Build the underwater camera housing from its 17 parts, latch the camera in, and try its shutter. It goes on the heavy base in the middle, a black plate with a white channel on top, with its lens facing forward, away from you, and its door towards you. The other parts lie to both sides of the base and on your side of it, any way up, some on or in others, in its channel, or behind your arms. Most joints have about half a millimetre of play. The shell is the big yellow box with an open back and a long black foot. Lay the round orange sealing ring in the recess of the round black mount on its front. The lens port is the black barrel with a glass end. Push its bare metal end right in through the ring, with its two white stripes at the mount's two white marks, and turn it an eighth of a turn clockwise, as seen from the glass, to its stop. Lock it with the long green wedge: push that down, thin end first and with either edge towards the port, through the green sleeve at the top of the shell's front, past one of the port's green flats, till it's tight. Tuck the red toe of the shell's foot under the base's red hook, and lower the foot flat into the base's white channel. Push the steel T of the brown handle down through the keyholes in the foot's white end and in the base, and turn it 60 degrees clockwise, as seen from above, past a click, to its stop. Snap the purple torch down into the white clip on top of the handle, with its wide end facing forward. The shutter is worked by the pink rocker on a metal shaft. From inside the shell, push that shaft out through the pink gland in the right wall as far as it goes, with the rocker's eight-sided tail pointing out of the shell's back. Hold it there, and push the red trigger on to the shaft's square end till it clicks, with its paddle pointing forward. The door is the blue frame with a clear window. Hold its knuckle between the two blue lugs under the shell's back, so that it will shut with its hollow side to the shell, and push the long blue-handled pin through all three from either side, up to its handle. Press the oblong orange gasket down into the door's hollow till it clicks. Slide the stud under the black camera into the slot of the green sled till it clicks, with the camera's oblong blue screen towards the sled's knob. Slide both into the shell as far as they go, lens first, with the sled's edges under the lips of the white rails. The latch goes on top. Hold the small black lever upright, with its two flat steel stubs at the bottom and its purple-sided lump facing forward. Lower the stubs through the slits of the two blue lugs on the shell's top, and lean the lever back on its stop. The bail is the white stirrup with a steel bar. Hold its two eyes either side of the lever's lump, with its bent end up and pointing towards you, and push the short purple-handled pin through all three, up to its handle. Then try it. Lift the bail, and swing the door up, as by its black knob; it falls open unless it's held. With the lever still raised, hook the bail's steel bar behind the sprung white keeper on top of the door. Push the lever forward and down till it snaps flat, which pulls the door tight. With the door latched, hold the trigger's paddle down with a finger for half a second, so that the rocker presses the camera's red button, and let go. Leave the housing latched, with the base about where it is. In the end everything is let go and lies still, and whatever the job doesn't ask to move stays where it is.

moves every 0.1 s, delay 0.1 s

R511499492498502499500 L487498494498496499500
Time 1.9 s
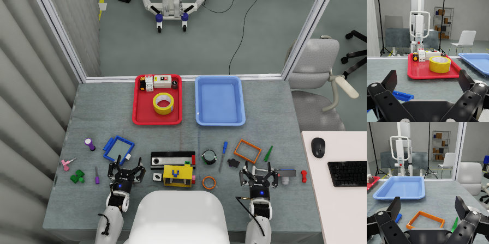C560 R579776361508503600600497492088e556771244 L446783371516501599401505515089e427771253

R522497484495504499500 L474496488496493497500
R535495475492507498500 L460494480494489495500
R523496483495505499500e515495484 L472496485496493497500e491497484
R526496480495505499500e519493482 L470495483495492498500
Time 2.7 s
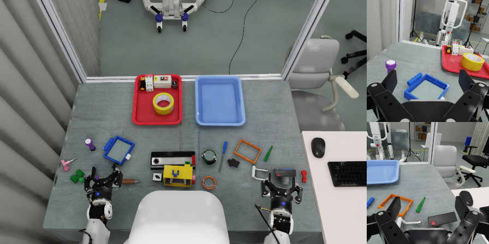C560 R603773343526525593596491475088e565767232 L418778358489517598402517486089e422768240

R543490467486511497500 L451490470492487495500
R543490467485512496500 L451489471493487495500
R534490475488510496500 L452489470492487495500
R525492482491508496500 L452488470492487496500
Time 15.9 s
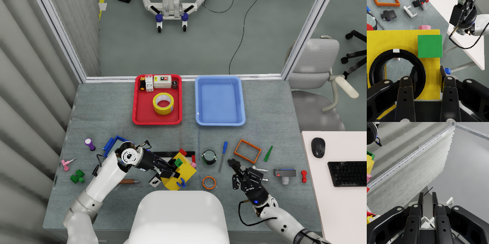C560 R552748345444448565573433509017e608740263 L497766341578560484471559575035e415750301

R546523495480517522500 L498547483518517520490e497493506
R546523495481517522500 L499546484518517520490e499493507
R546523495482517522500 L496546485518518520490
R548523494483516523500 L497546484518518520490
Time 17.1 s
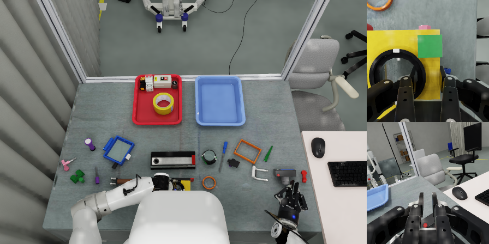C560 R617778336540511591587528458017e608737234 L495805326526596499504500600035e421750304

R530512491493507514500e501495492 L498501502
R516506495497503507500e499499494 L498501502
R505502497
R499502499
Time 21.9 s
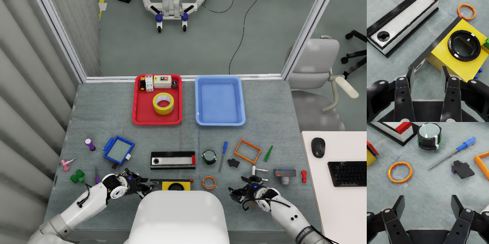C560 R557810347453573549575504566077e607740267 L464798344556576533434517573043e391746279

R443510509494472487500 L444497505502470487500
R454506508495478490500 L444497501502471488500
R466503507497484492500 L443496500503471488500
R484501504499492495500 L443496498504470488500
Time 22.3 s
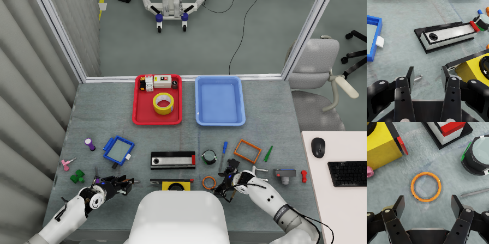C560 R537815349453585524547501588077e596745284 L442794348550562560414532539043e382742262

R494498503 L443496496505470488500
L443496492505470488500
L443496491506470489500
L444495489507470489500e511506463
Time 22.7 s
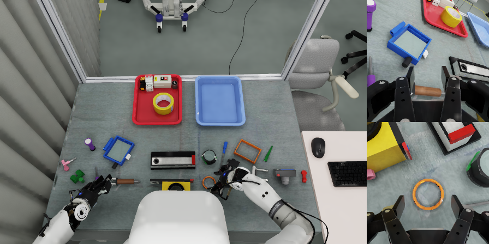C560 R534814350454586522543500590078e593745288 L418790349527547584412547502043e380739248

L444495487507470489500e516511464
L442494485508470489500
L442493484508470489500
L443493483509469490500
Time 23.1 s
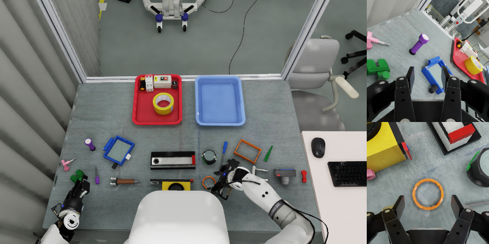C560 R534814350455586522543500590078e593745288 L394786345494534594427563473043e386743235

L443491482510469490500
Re503495504 L455493485508476491500
Re503494504 L467494489506483494500
L483497494503491498500
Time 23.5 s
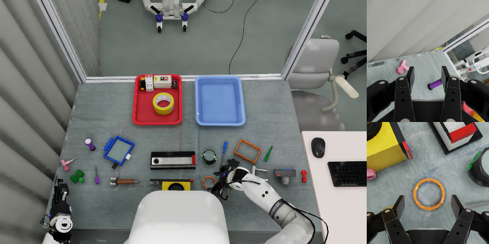C560 R534815350455587521543500590078e593744288 L373783340463526589451576457043e393749229

L495499498e506505499
hold
hold
L498498500
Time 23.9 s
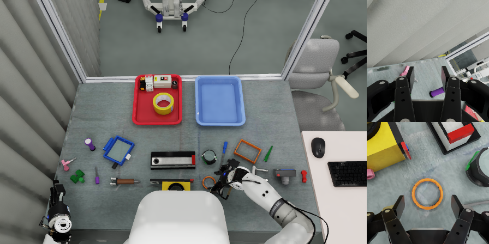C560 R534814350455587522543500590078e594744289 L370783339459525587454577456043e396751228

L498499500
L499499500
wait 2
R496508501
R493515503
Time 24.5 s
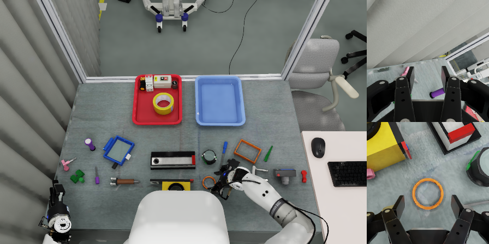C560 R534815350455587522543500590078e593744289 L370783339458525587454577456043e396751228

R491517503
R491514502
R493510501
R495507501
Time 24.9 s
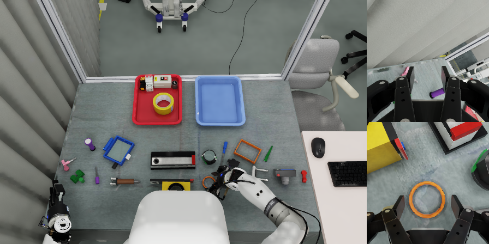C560 R531821351455587522543500590078e589746290 L370783339458525587454577456043e396751228

R497503500500500500460
R498501500500500500460
R499501499500499500460
R499501499500499500460
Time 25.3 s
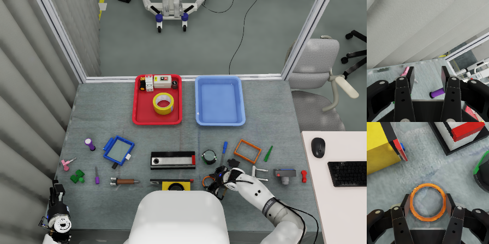C560 R531822352455586522543500590061e588747291 L370783339458525587454577456043e396751228

R500501499499500500460
R500501499499500500460
hold
hold
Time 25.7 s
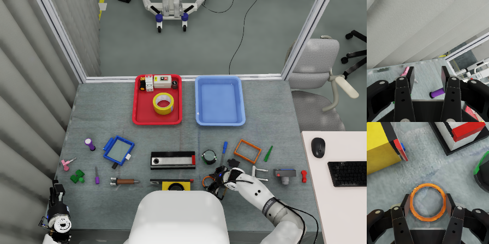C560 R531822352455586522543500590061e588747291 L370783339458525587454577456043e396751228

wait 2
R500496500
R500492500
R500482501
R501475502
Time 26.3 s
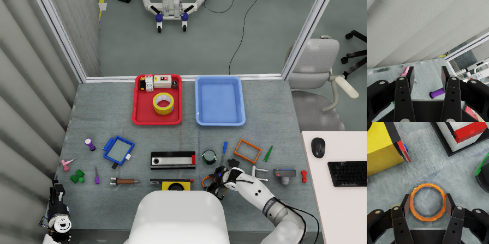C560 R530820351455587520543501591061e589746291 L370783339458525587454577456043e396751228

R489464505503497502490
R478456507505493504490
R464464503504489504490
R456476496502487502490
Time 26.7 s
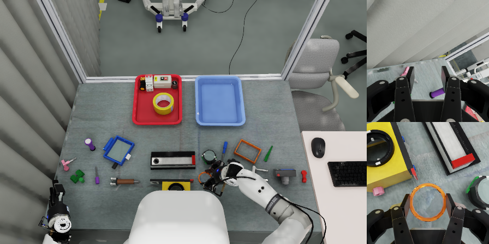C560 R524806352451585520536499593061e590743293 L370783339458525587454577456043e396751228

R448484487501486501490
R448487483502486500490
R451490477500486499490
R453490473499486499490
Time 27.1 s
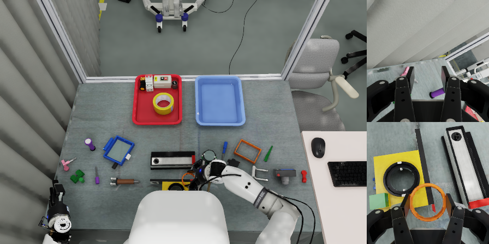C560 R504800347448585512518497598061e582744299 L370783339458525587454577456043e396751228

R467498474498488498490
R481507477497491497490
R493507488498496498490
R497501497e500496504
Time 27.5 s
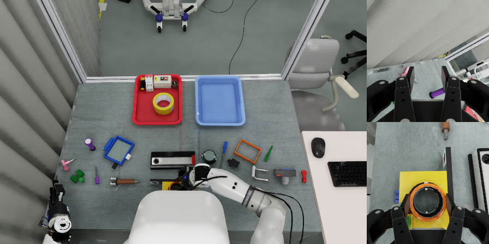C560 R492800337450586502503500600061e575745303 L370783339458525587454577456043e396751228

Re502495504
R501499502
hold
hold
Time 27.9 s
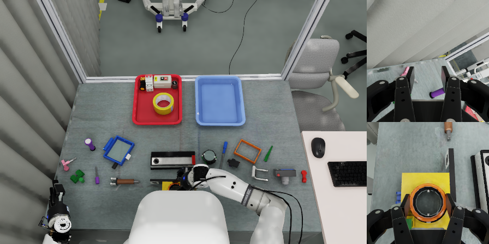C560 R492801337450587501502500600061e575744303 L370783339458525587454577456043e396751228

R502503501
R502505501
R502507500
R502508499
R501506499
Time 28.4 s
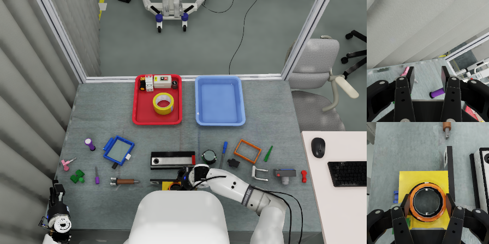C560 R493802338450586501503500600061e575745303 L370783339458525587454577456043e396751228

R500506499
R499507498e501495504
R499506497e501494505
R501502501
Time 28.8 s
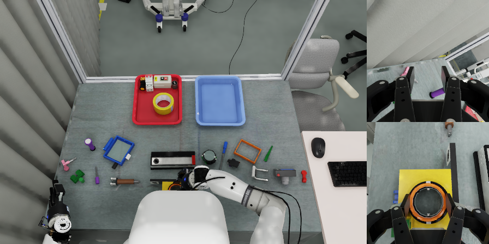C560 R492805337449586501502501600061e574744304 L370783339458525587454577456043e396751228

hold
R500501501
hold
hold
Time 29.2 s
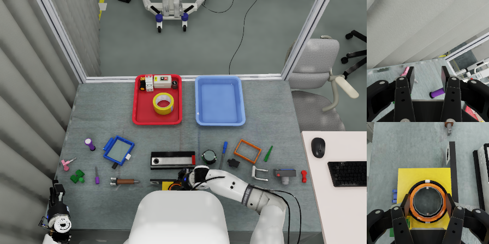C560 R493805337450586501503500600061e575744304 L370783339458525587454577456043e396751228

hold
hold
R500501500501500500514
R500501500501500500509
R500500499500500500507
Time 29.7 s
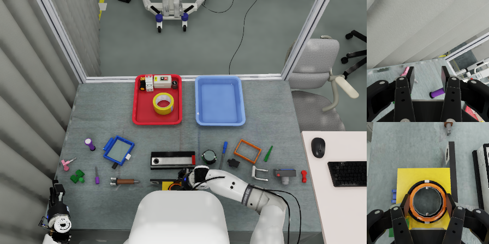C560 R493806338450587502502500600066e575744304 L370783339458525587454577456043e396751228

hold
hold
hold
R503496500
R506491500
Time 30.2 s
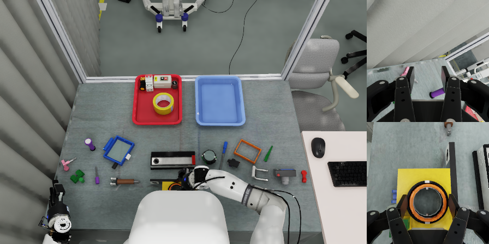C560 R493805337450586501502500600070e575743304 L370783339458525587454577456043e396751228

R509485501
R511480503
R520485522503503499509
R528491540504506498509
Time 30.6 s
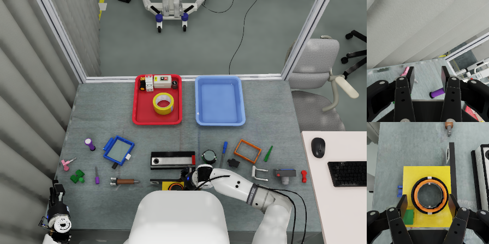C560 R497800338450587501502500600071e579741304 L370783339458525587454577456043e396751228

R532496546504508497506
R532499545504509497500
R534502544503511498500
R535503542502512499500e504486507
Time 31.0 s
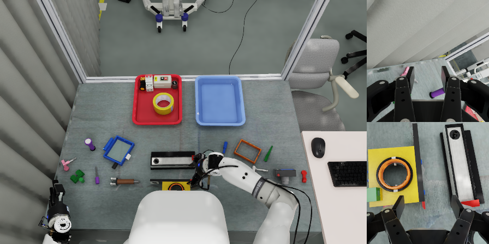C560 R510799354454588511514495599078e582736306 L370783339458525587454577456043e396751228

R536504540500513500500e503487507
R538505540500514500500
R539510535499516502500
R538514532498517504500
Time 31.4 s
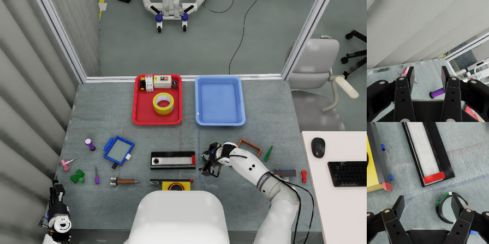C560 R525802370457588520533495594078e582733308 L370783339458525587454577456043e396751228

R529516521497515504500
R520516511497512503500
R508509505499506502500
R501503501
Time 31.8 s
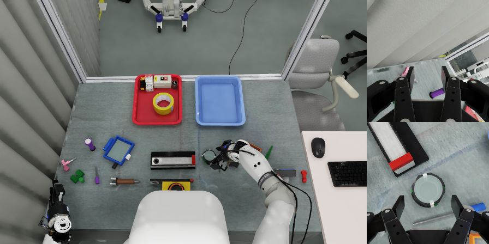C560 R537808378457587526551500586078e580734308 L370783339458525587454577456043e396751228

R498500501
hold
hold
hold
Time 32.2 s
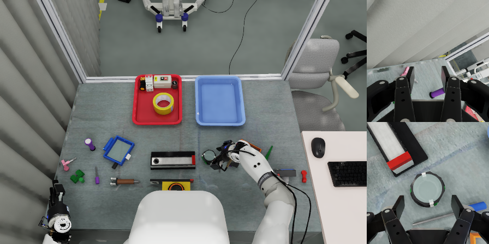C560 R537809378457587526552500586078e579735308 L370783339458525587454577456043e396751228

hold
R495507502
R491514505
R489516503
R491513503
R494509503
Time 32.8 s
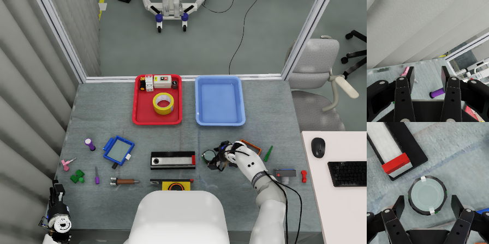C560 R534814380457586526552500585078e574737310 L370783339458525587454577456043e396751228

R496505502
R498502501500500499460
R499500501500500499460
R500500501500500500460e499496503
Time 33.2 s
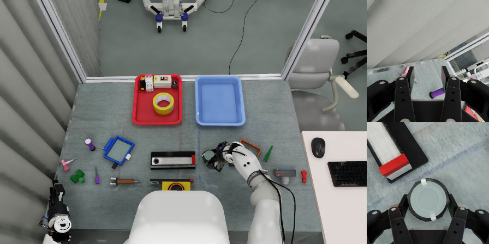C560 R533816380457586526552500585065e570737311 L370783339458525587454577456043e396751228

R501501499499500500460
R502501500500499499460
R502501500500499499460
hold
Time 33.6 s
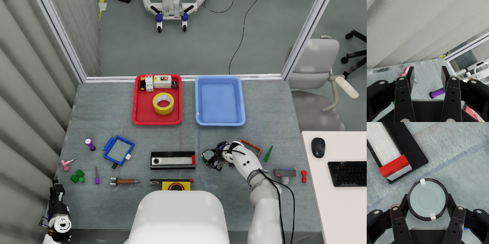C560 R532816381457586526551500586063e570736312 L370783339458525587454577456043e396751228

hold
hold
hold
R501496500
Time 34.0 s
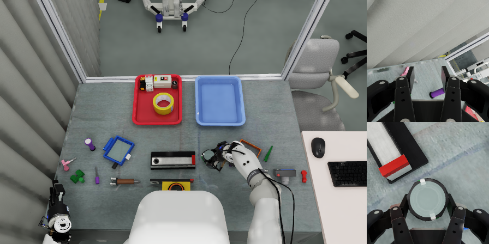C560 R532816381457586526551500586063e570736312 L370783339458525587454577456043e396751228

R501491500
R500482500
R499474502
R490466490500496501490
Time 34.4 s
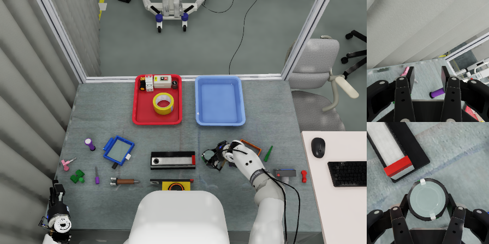C560 R533812380458587525551501586063e574735311 L370783339458525587454577456043e396751228

R481460477499491502490
R471467471500490502490
R465476471501492501490
R459483466501493502490
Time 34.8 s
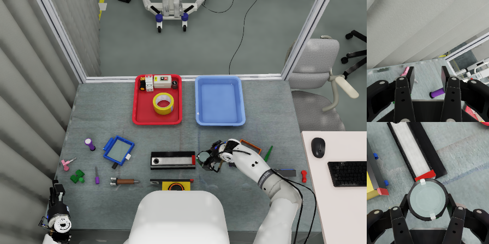C560 R523799370455587519542501591063e583732309 L370783339458525587454577456043e396751228

R460487464501494502490
R461490461501494501490
R461492460501495501490
R462498456500495501490
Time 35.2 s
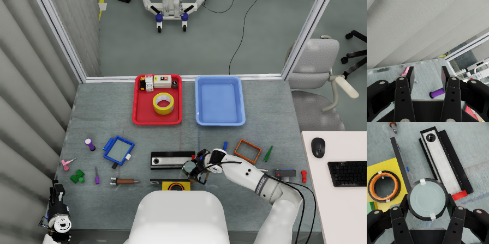C560 R507794356453586517535500594063e583734307 L370783339458525587454577456043e396751228

R465503454500495500490
R475505461499496500490
R482504469499496500490
R492502484
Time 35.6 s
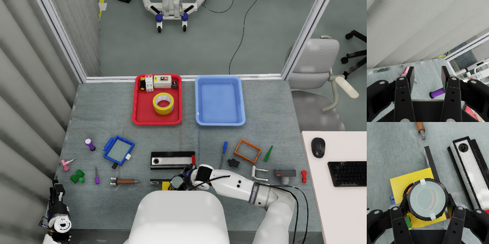C560 R495795340453587515530500596063e580738306 L370783339458525587454577456043e396751228

R496500493
hold
R499499499
R499499499
hold
R499502499500501501490
R499505499
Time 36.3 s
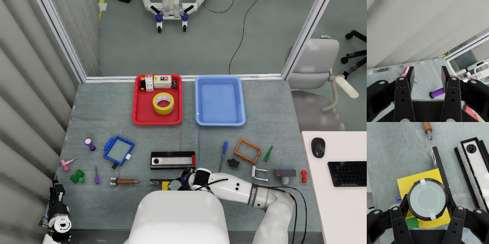C560 R494796338452587514528500596063e579739305 L370783339458525587454577456043e396751228

R500505498500500501490
R500504500
R501504500
R501504500
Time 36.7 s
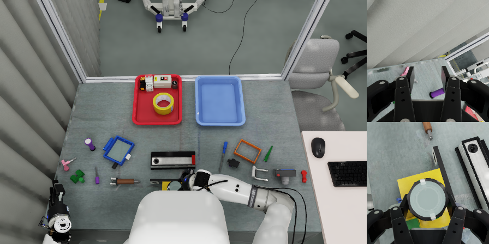C560 R493797337451586515529500596063e580740304 L370783339458525587454577456043e396751228

R500504500
R500504500
R500504500
R500505500
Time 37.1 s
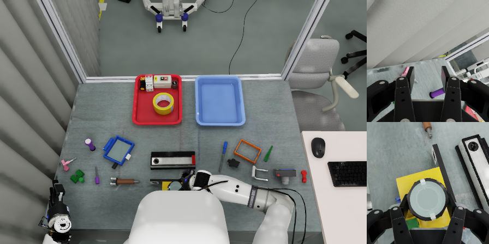C560 R494799337452586515529500596063e579741304 L370783339458525587454577456043e396751228

R500505500
R500505499
R500505499
R499505499
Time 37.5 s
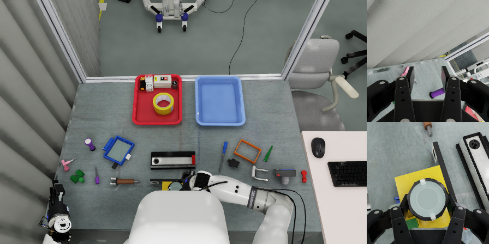C560 R494800337452586515529500596063e579741304 L370783339458525587454577456043e396751228

R499504500
R500504500
R500505499
R499505499
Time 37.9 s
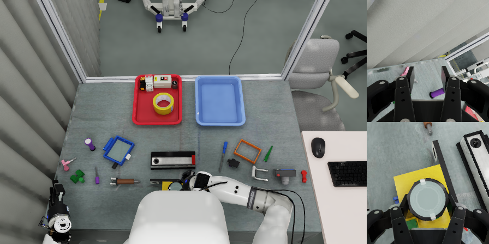C560 R494802337451586515529500596063e579742303 L370783339458525587454577456043e396751228

R499504499
R500504500
R500504500
R500503500
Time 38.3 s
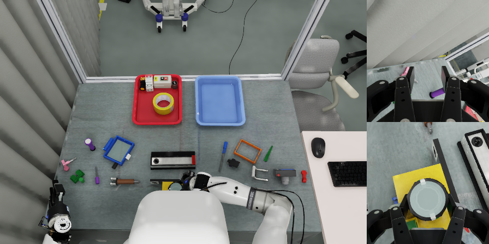C560 R494803337451586515529500596063e579742303 L370783339458525587454577456043e396751228

R500500500
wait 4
R501502500
R501504500
R501505499
R502505499500508499490
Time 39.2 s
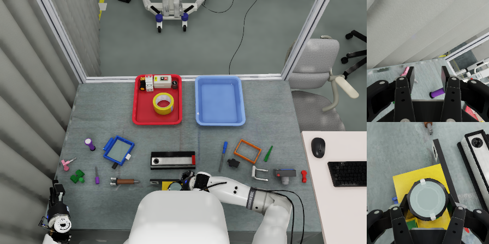C560 R493803337451586515529500596063e578743303 L370783339458525587454577456043e396751228

R503505499499515499490
R503505498499517499490
R503505498499517499490
R502506497499517499490
